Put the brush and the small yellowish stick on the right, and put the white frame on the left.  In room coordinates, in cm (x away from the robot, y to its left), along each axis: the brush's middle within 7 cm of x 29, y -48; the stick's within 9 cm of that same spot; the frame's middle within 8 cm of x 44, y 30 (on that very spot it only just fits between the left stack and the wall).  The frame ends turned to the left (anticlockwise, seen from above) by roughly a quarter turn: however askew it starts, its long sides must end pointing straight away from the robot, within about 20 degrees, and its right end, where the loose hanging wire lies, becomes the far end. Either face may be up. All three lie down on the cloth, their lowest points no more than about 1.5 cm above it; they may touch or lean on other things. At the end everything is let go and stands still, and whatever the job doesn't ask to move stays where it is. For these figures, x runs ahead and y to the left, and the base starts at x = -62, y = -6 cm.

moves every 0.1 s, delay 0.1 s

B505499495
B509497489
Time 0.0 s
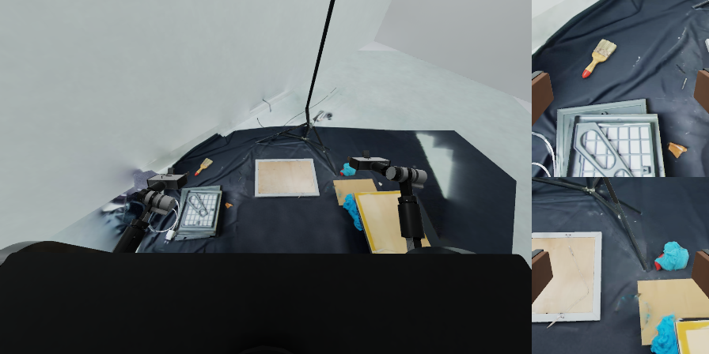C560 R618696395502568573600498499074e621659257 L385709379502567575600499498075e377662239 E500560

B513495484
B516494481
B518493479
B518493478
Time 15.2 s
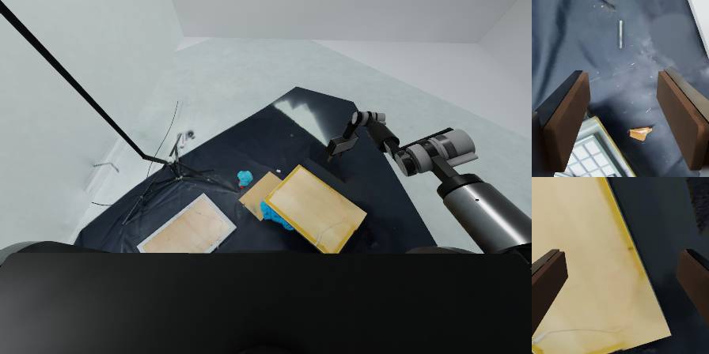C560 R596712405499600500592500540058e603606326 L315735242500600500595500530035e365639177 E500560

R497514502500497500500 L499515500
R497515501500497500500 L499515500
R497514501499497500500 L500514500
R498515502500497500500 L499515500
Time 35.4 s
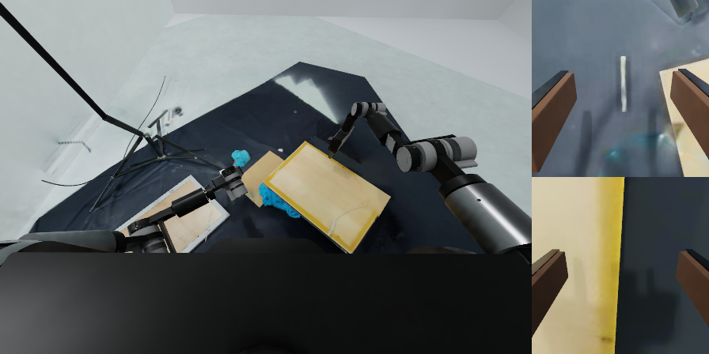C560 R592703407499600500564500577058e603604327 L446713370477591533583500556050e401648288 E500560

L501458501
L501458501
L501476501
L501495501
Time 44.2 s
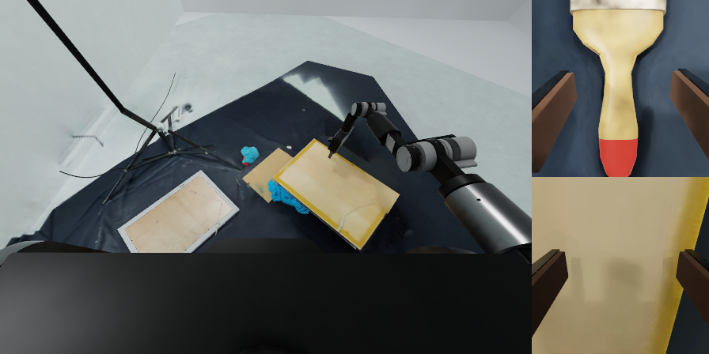C560 R592703407499600500564501577058e603604327 L250725210491592539597500523049e318598174 E500560

L500503501
L500503500
L499502500
L499502501
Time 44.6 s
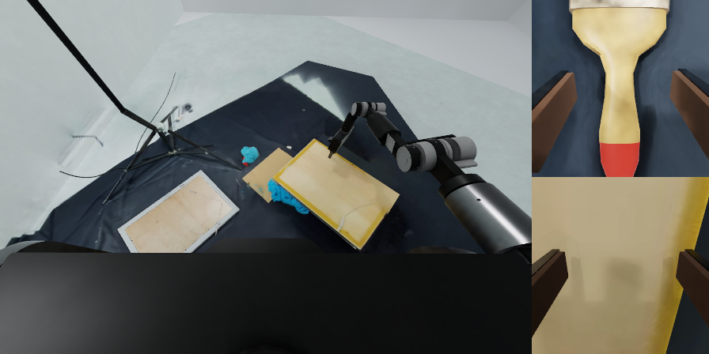C560 R592703407499600500564501577058e603604327 L249726210491592539597500523049e318600175 E500560

L499503501
L499503501
L499502501
L499502500
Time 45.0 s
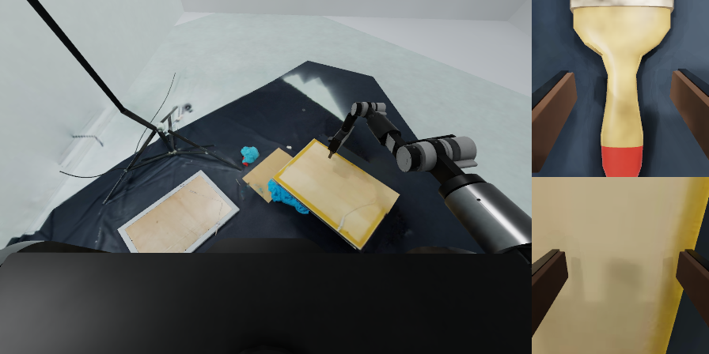C560 R592703407499600500564501577058e603604327 L249726211491592539597500523049e318601176 E500560

L500503500
L500503501
L500502501
L500503500
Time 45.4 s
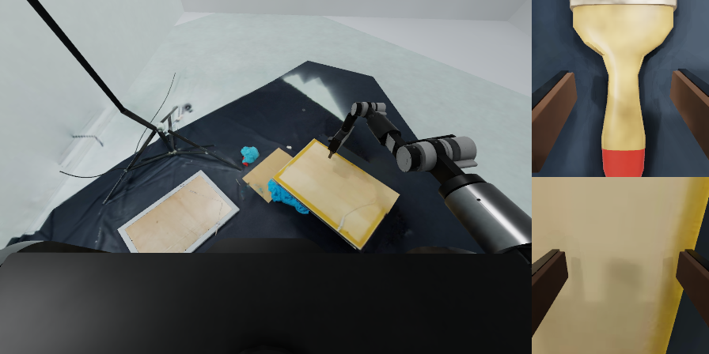C560 R592703407499600500564501577058e603604327 L249727211491592539597500523049e318601176 E500560

L500503500
L500502501
L500502500
L500503500
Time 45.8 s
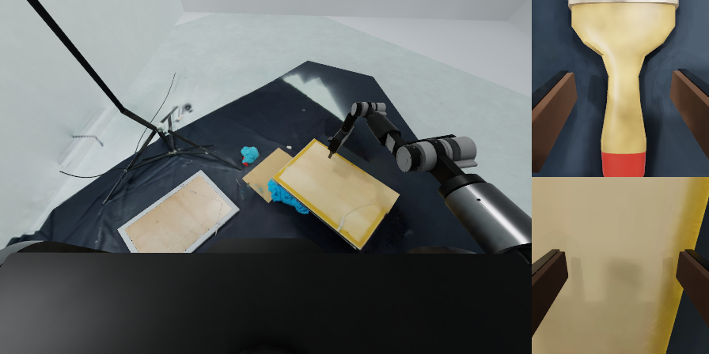C560 R592703407499600500564501577058e603604327 L249728211491592539597500523049e318602177 E500560

L500503500
L500503500
L500503500
L500502500
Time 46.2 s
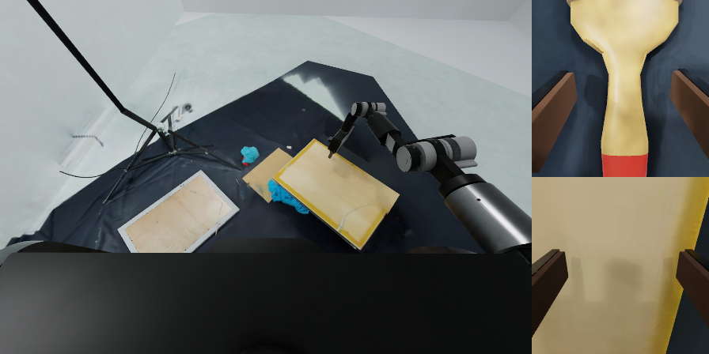C560 R592703407499600500564501577058e603604327 L249729211491592539597500523049e318603178 E500560

L500502501
L500503501
L500503500
L500503500
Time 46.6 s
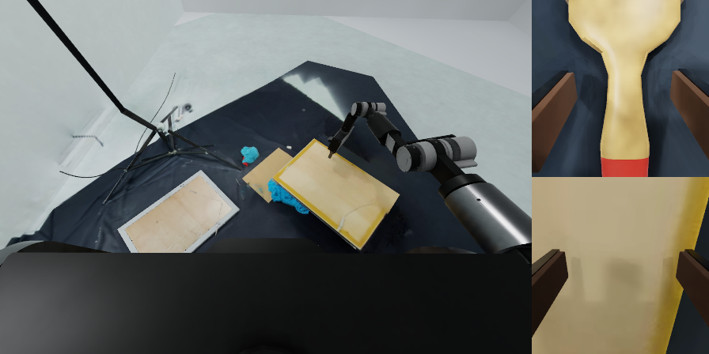C560 R592703407499600500564501577058e603604327 L249730211491592539597500523049e318604178 E500560

L500503500
L500502500
L501502500
L501503500
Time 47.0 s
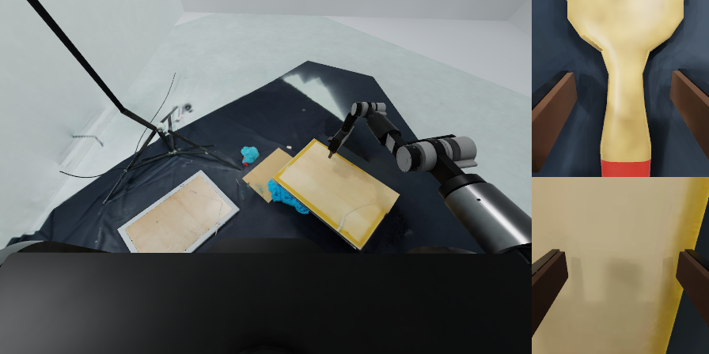C560 R592703407499600500564501577058e603604327 L249731211491592539597500523049e318605179 E500560

L500503500
L500502501
hold
hold
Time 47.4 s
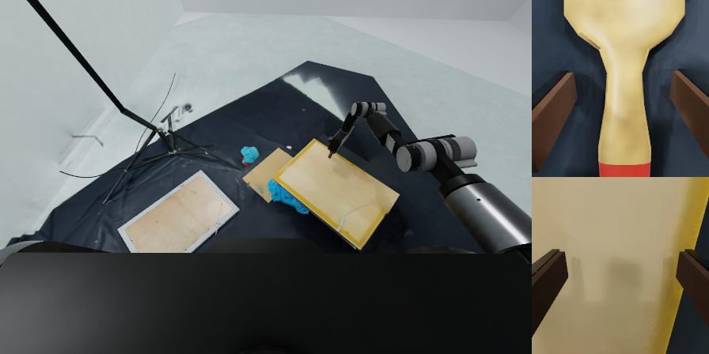C560 R592703407499600500564501577058e603604327 L249731211491592539597500523049e318606179 E500560

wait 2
L500501500501500501460
L500501500501500501460
L500501500500500500473
L500500500500500500480
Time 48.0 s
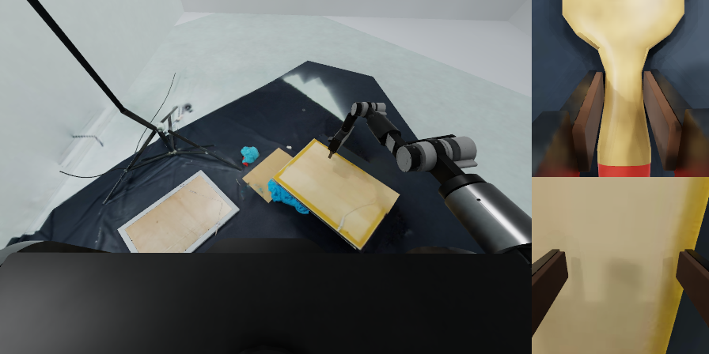C560 R592703407499600500564501577058e603604327 L249732211491591540597500523021e319606179 E500560

L500500500500500500480
L500501499500500500480
L500494499
L500486500
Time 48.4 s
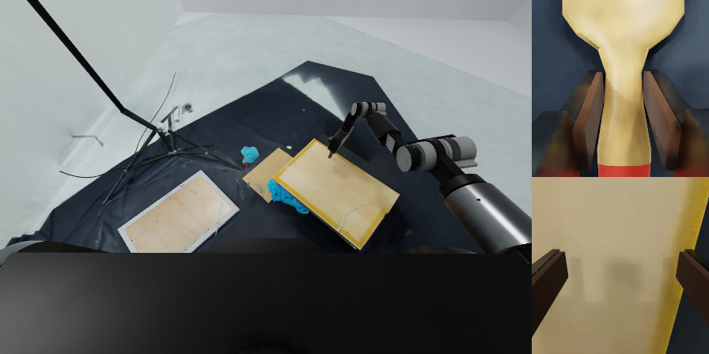C560 R592703407499600500564501577058e603604327 L249731211491591540597500523021e318603177 E500560

L500473499
L500463499
L500461498
L500461497
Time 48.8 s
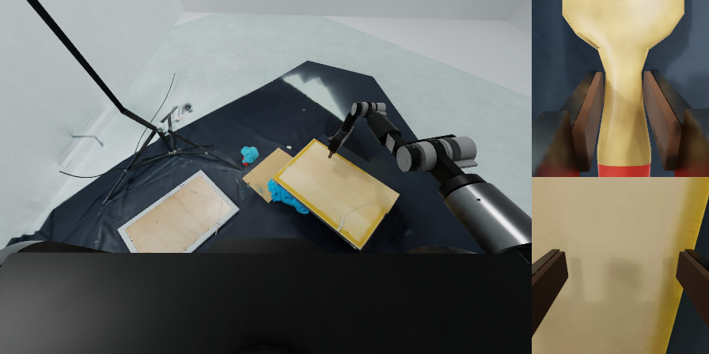C560 R592703407499600500564501577058e603604327 L249716212491591540597500523021e318593171 E500560

L500478498
L500496497
hold
hold
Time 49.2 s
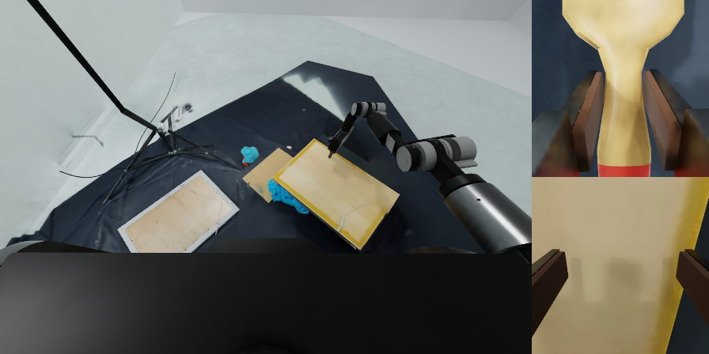C560 R592703407499600500564501577058e603604327 L249710211491591539597500523021e318586168 E500560

L500501501e501502499
L499503504501499502490e503504499
L498506509502498504490e505507497
L498508514502498504490e507512497
L497509519503497505490e510516497
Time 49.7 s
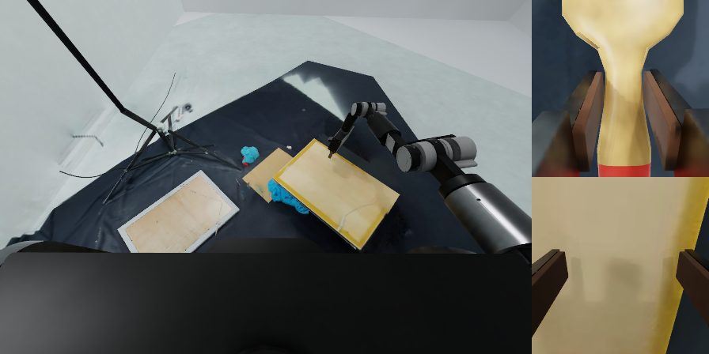C560 R592703407499600500564501577058e603604327 L248713214485590541597504525021e320589167 E500560

L496510524504496507490e512519496
L495510528505495508490e514522496
L495508531506494509490e517525497
L495506535506493510490e519528498
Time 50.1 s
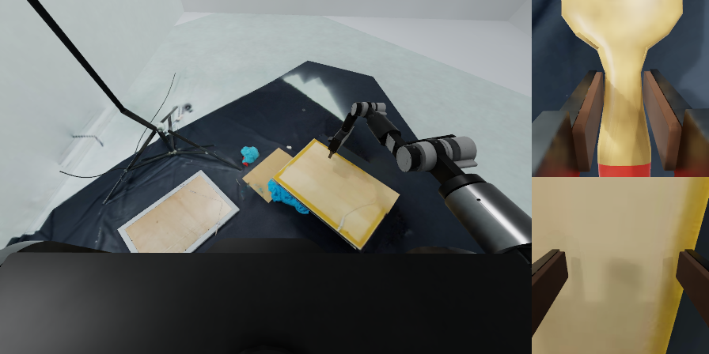C560 R592703407499600500564501577058e603604327 L246716224473585545594513532021e325597166 E500560

L494503538506491511490e521531500
L494499539507489511490e523533502
L495495540508488511490e525536504
L497491540508488511490e526537507
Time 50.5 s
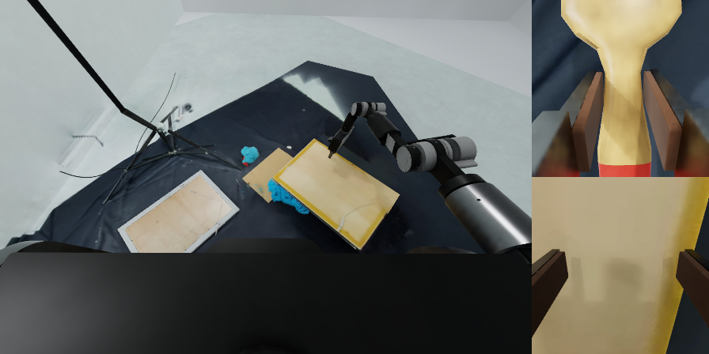C560 R592703407499600500564501577058e603604327 L242716242449573546583526550021e336612167 E500560

L497485538508486511490e527537511
L498481535508485510490e529539514
L501478531508484509490e530539518
L502474526508482509490e530537521
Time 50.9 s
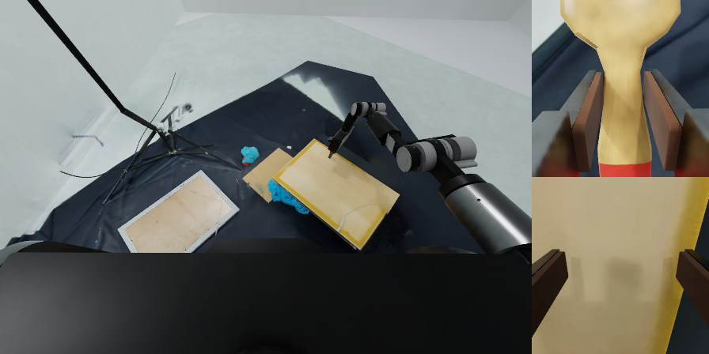C560 R592703407499600500564501577058e603604327 L241709255430559540566532568021e347626172 E500560

L505471521509480508490e532537524
L509470516509481506490e532535527
L513470510508480505490e532532529
L516471505508479504490e531530532
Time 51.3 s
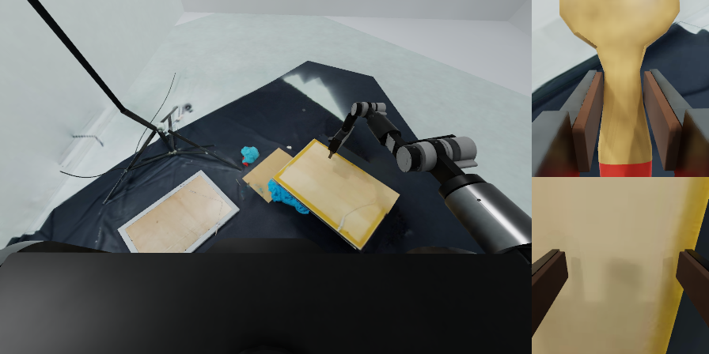C560 R592703407499600500564500577058e603604327 L243696262414547522538529588021e361641182 E500560

L521474502509480502490e531527533
L524476497508480501490e531524534
L527478493507479499490e530522535
L530482493508481498490e528518534
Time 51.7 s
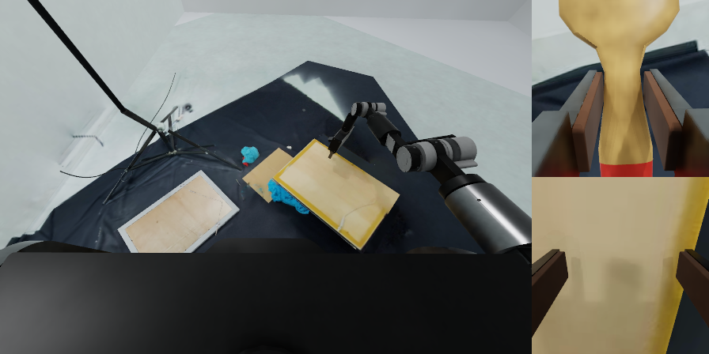C560 R592703407499600500564500577058e603604327 L254683260410544495503518598021e375653198 E500560

L532484490507482497490e527515533
L533488489507483496490e525512532
L533491491506484496490e523510530
L531493492505486496490e519508528
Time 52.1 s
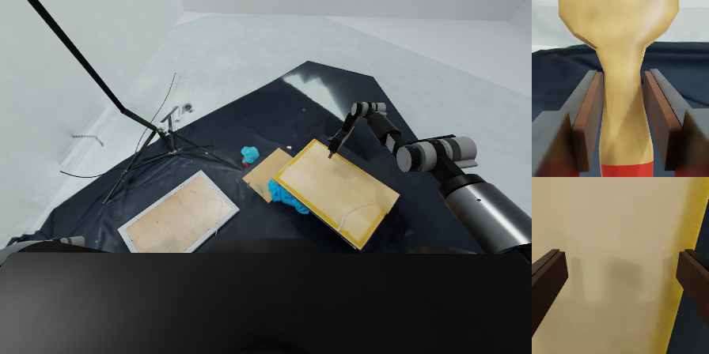C560 R592703407499600500564500577058e603604327 L269678255417551476477509597021e386658211 E500560

L528494494505488496490e517506524
L525496494504490496490e514504520
L520497496504493497490e512503515
L515498497503494498490e508502512
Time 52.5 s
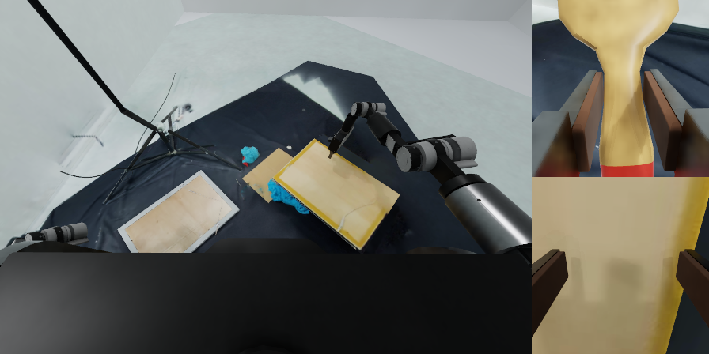C560 R592703407499600500564500577058e603604327 L279676252424557468465505593021e392660219 E500560

L508499499501497499490e504501508
L502499500e501501503
hold
hold
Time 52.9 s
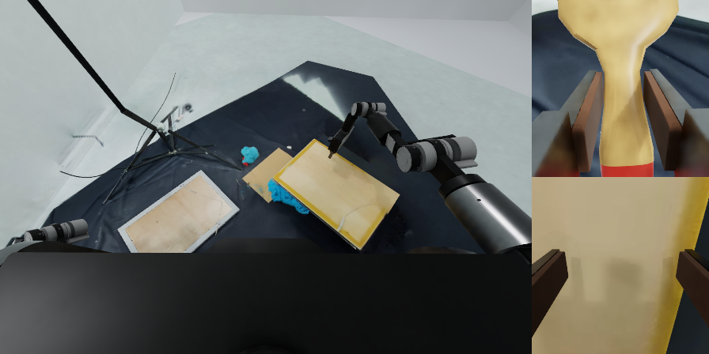C560 R592703407499600500564500577058e603604327 L282676252426559466461504592021e394660222 E500560

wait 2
L501502504e499501503
L504510517501502498490e499501506
L509520535503506495490e498502510
L516528552505508493490e498502513
L524534566505510491490e498503518
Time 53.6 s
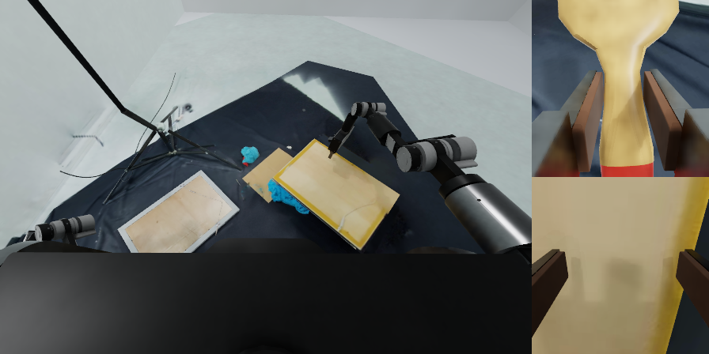C560 R592703407499600500564500577058e603604327 L287684266428565474468503595021e394661226 E500560

L534537579506513490490e498503521
L545538589506515489490e498503523
L558538596506517488490e498502527
L570534600506518487490e499501530
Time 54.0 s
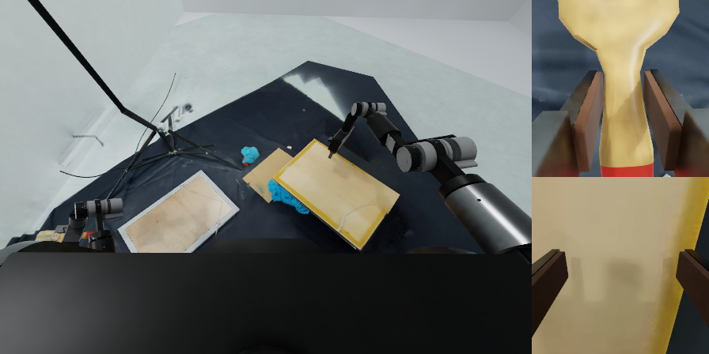C560 R592703407499600500564500577058e603604327 L303699299436576493488499599021e393662234 E500560

L581530597505519487490e499500533
L592524594504520488490e500499534
L601519586503521489490e500498536
L607513577502522490490e501496536
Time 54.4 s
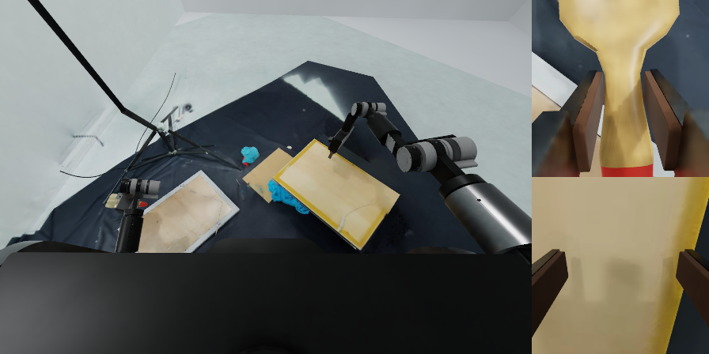C560 R592703407499600500564500577058e603604327 L347712346456588518521491597021e393661250 E500560

L608509564501521492490e502495537
L607506551500521494490e503493536
L605504538499521495490e503492536
L596502526499520497490e504491534
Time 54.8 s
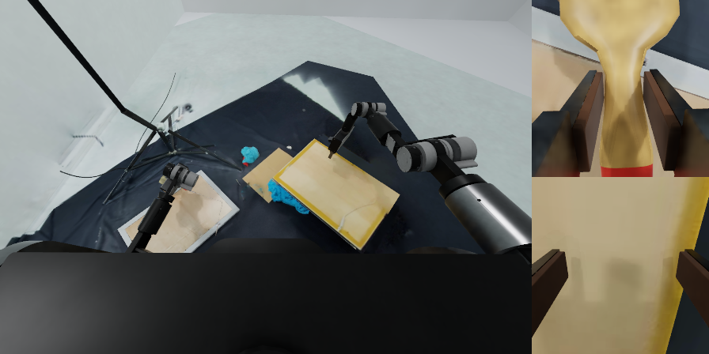C560 R592703407499600500564500577058e603604327 L395716369474592529550487586021e394658266 E500560

L586502517498518500490e505490533
L575504508498516502490e505489531
L563504502498515502490e504489527
L551505498498514503490e504489524
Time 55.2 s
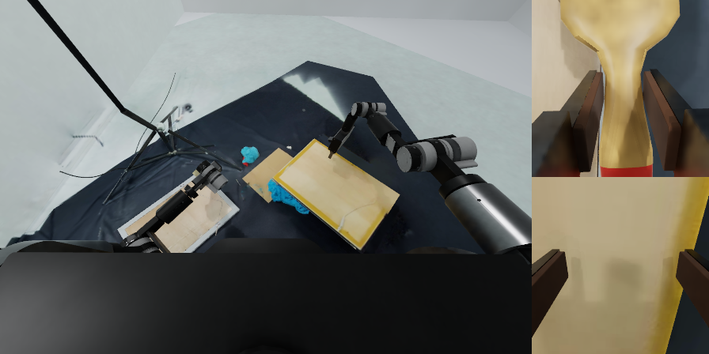C560 R592703407499600500564500577058e603604327 L426718372480593532569490572020e396654277 E500560

L540505496499512505490e505490521
L531505495499510505490e505490519
L523505496499508504490e503492516
L516504496500506504490e503493513
